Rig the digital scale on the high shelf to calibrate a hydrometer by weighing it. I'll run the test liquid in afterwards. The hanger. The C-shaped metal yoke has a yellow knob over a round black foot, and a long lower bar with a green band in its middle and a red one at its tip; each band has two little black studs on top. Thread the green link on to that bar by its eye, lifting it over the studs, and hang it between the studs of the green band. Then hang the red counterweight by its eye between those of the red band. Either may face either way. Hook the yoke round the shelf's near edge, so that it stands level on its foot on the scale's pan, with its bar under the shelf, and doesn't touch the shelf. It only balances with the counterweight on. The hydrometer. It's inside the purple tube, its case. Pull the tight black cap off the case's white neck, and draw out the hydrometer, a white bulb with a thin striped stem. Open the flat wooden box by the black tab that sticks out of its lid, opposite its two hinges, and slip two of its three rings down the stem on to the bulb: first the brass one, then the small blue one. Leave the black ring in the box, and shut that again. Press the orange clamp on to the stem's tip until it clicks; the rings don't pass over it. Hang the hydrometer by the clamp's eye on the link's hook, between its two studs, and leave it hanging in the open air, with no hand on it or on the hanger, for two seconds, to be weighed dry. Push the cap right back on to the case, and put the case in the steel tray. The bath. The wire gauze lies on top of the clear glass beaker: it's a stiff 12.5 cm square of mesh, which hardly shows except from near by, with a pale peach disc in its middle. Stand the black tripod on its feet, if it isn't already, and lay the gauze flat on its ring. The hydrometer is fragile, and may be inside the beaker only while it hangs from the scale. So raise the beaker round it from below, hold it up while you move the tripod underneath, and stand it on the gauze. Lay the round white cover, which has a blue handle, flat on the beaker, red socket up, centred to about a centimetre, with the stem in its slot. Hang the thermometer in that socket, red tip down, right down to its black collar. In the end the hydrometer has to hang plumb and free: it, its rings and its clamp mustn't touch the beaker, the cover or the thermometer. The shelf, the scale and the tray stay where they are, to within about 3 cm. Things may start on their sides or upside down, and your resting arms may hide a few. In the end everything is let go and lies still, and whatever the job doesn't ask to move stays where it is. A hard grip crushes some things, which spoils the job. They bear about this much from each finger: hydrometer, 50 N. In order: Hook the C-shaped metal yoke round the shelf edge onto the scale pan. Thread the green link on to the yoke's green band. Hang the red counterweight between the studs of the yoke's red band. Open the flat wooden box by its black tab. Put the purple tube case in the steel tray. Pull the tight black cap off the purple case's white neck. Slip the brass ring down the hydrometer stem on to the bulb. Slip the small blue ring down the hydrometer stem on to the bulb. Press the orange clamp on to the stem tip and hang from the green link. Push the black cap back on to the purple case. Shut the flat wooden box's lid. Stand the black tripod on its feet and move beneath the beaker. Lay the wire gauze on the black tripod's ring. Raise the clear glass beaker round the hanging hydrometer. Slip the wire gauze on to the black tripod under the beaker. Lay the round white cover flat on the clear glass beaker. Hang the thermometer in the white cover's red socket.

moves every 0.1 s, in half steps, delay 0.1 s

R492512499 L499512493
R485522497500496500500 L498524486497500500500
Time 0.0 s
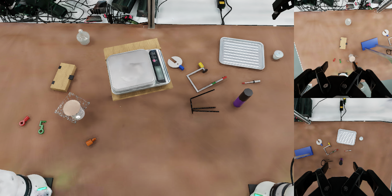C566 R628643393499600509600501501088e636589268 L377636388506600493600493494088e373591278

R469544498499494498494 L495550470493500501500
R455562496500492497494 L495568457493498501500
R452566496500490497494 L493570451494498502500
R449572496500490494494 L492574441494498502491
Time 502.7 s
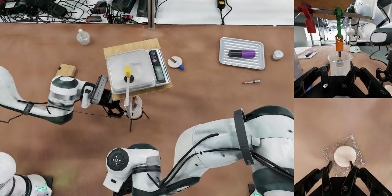C566 R478754269497600498405497470066e577619270 L492705332596513476475500403068e334642316

R487482500499556493500
R489484499499556493500
R487484498499556493500
R487484498499556493500
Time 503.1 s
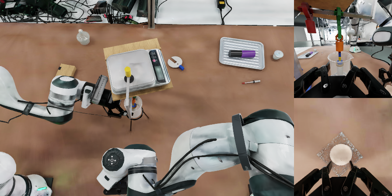C566 R476754270498600498400498497066e576620268 L492705332596513476475500403068e334642316

R486482499499556493500
R486482499498556491500
R486482499496556493500
R487482500498556494500
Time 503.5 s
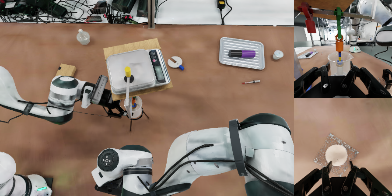C566 R474754270500600499402500520066e574622266 L492705332596513476475500403068e334642316

R489484499498554494500
R490484498498552494500
R490482498498548494500
R490482498498544494500
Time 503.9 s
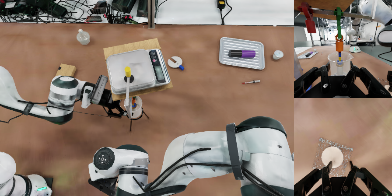C566 R471754271501600498412502547066e572624264 L492705332596513476475500403068e334642316

R492482497498542494500
R495482497498536494500
R495482497498530494500
R497482497498524494500
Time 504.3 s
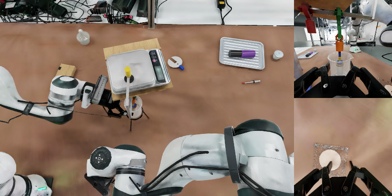C566 R469754271501600498422502562066e571625263 L492705332596513476475500403068e334642316

R500480497498520494500
R502480496498516494500
R502480496497512497500
R503480495497510497500
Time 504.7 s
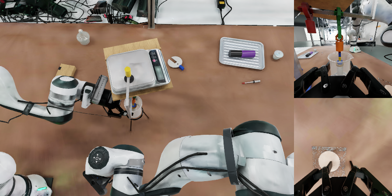C566 R468754271502600498427503568066e570626262 L492705332596513476475500403068e334642316

R505482496497508497500
R505482496497508497500
R505482496497506497500
R505480496497506497500
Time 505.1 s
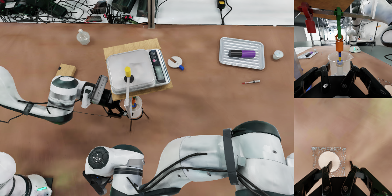C566 R468754271502600498428503569066e570626262 L492705332596513476475500403068e334642316

R505480496497506497500
R505480496497506497500
R505480496497506497500
R505480496497506497500
R505482496499504496500
R506484498
R504488499
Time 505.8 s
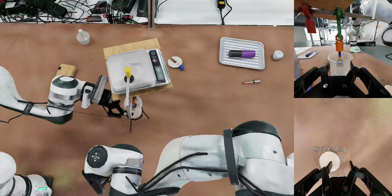C566 R468753271503600497429505570066e570626262 L492705332596513476475500403068e334642316

R504490499
R506492500
R506494500
R507494499
R507494499
R507494499
R507494499
R507494499
R506494500
R506494500
R506494500
R506494500
R504494499
R504494499
R504494499
R506494500
R506494500
R506496500
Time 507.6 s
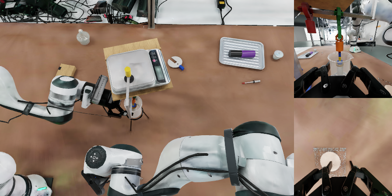C566 R468753270504600497429505570066e570626262 L492705332596513476475500403068e334642316

R506498500
R506502500
R506504500
R506506498
R506510498
R506512498
R506516498
R506518498
R506520498
R506522498
R506520498
R504518499
R503516497
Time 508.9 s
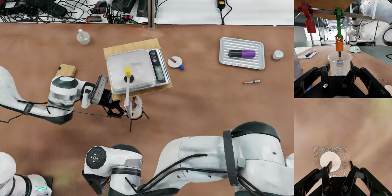C566 R469753270505600497429505571066e569627262 L492705332596513476475500403068e334642316

R502514499
R502514499
R502514499
R502514499
R502514499
R502514499
R499510498
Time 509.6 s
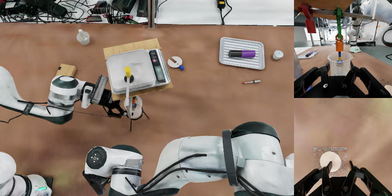C566 R469755270505600497429506571066e569627262 L492705332596513476475500403068e334642316

R500504500
R498502501
hold
R500502500
R502502499
R505502493
R509502489
R515500484
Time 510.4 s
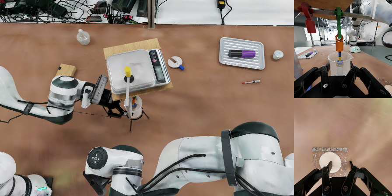C566 R469755270504600497429505571066e569627262 L492705332596513476475500403068e334642316

R521500482
R527500477
R532500476
R535500476
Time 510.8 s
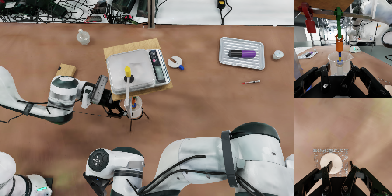C566 R470755268503600497430505571066e569626261 L492705332596513476475500403068e334642316

R536500474
R537500476
R539500475
R539500475
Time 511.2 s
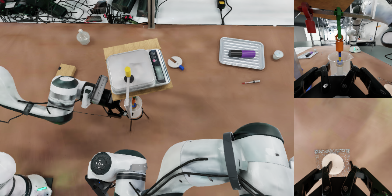C566 R472755266503600497430504571066e570625260 L492705332596513476475500403068e334642316

R539500475
R539500475
R539500475
R538500473
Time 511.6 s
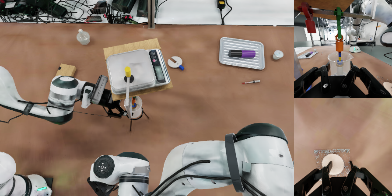C566 R474755264503600497430504571066e571623260 L492705332596513476475500403068e334642316

R539500472
R539500472
R539500472
R539500472
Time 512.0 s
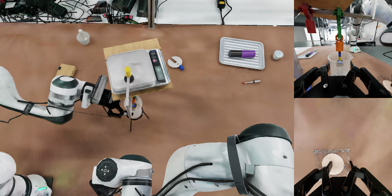C566 R477756261503600497430504571066e572621259 L492705332596513476475500403068e334642316

R539500472
R539500472
R539500472
R538498470
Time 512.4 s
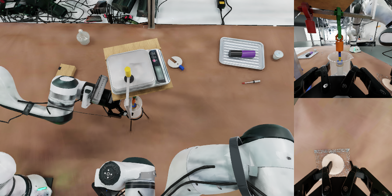C566 R479756259503600497430504571066e574619258 L492705332596513476475500403068e334642316

R539498469
R539498469
R538498470
R538498470
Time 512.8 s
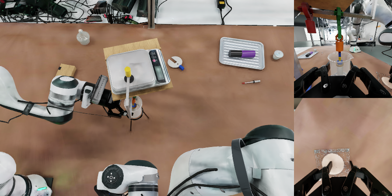C566 R482756257503600497430504571066e575617257 L492705332596513476475500403068e334642316

R538498470
R538498470
R537498469
R537498469
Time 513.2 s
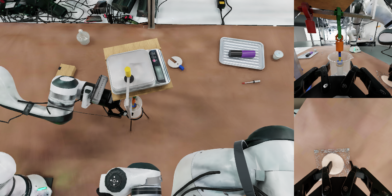C566 R484756254503600497430504571066e576616256 L492705332596513476475500403068e334642316

R537498469
R537498469
R538498470
R538498470
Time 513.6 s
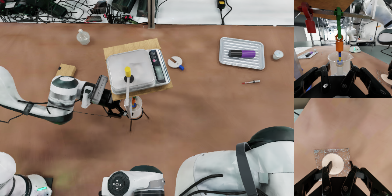C566 R487756252503600497430505571066e577615255 L492705332596513476475500403068e334642316

R538498470
R538498470
R536498472
R533498474
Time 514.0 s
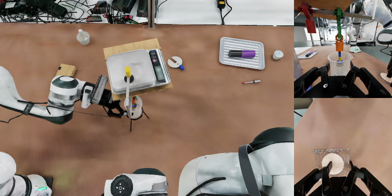C566 R489756249503600497430505571066e578613254 L492705332596513476475500403068e334642316

R532498476
R532498476
R530498477
R529498478
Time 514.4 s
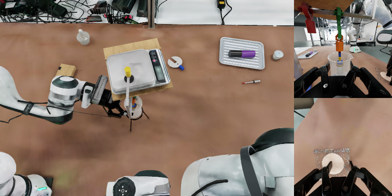C566 R491756247503600497430505571066e579612253 L492705332596513476475500403068e334642316

R526498481
R523498483
R520498486
R518498487
